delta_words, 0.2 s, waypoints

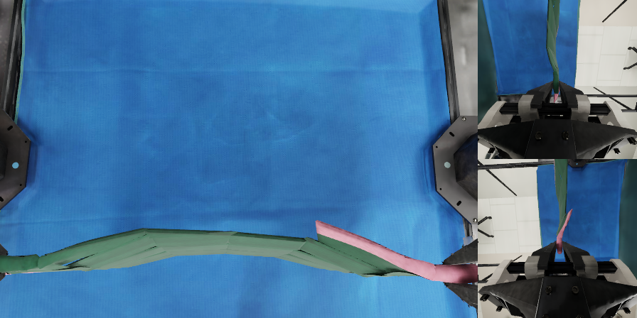R 177 324 -15, -42 91 2, 3 -1 100, 11. L -174 326 -8, 36 93 -2, -1 -2 -100, 11. Camera 792, 3 98 22, 100 -3 0

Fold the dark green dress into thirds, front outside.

R right 3 up 1 near 57 ccw 1 close 11 L left 5 up 2 near 59 cw 1 close 11
